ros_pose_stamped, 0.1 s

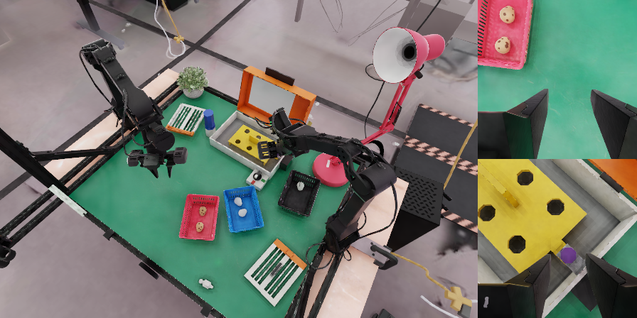R 189 -141 77, 34 32 -88, 68 -73 0, 31. L -145 116 136, -28 -25 -93, -58 81 -4, 37. Camera -389 -344 914, 46 31 -83, 55 -83 0
right_pose: {position: {x: 0.1891, y: -0.1412, z: 0.0766}, orientation: {x: -0.902, y: -0.358, z: -0.224, w: 0.089}}
right_gripper: {position: 0.0308}
left_pose: {position: {x: -0.1446, y: 0.1156, z: 0.1363}, orientation: {x: 0.297, y: -0.936, z: 0.078, w: 0.172}}
left_gripper: {position: 0.0373}

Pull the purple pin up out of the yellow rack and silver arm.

right_pose: {position: {x: 0.1916, y: -0.1390, z: 0.0692}, orientation: {x: -0.901, y: -0.362, z: -0.220, w: 0.092}}
right_gripper: {position: 0.0296}
left_pose: {position: {x: -0.1446, y: 0.1156, z: 0.1362}, orientation: {x: 0.297, y: -0.936, z: 0.078, w: 0.171}}
left_gripper: {position: 0.0376}
